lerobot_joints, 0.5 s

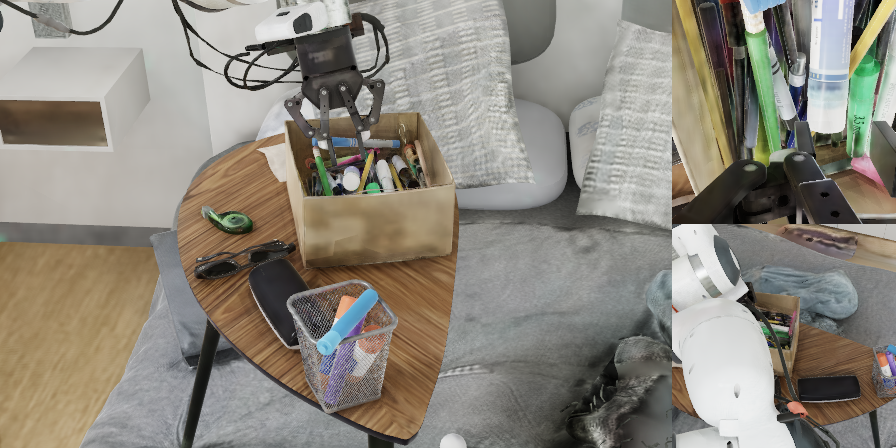R joints 14 42 17 -66 -32 104 125, 720 239 107, 19 -30 -93, 98 5 18, 36. Camera 656 -1123 820, 3 86 -52, 100 -4 -1
{"j1.pos": 14.3, "j2.pos": 41.6, "j3.pos": 16.6, "j4.pos": -65.6, "j5.pos": -32.3, "j6.pos": 103.7, "j7.pos": 124.9, "grip.pos": 40}

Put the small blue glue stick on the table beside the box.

{"j1.pos": 15.1, "j2.pos": 43.8, "j3.pos": 16.1, "j4.pos": -62.7, "j5.pos": -31.3, "j6.pos": 102.1, "j7.pos": 124.9, "grip.pos": 41}
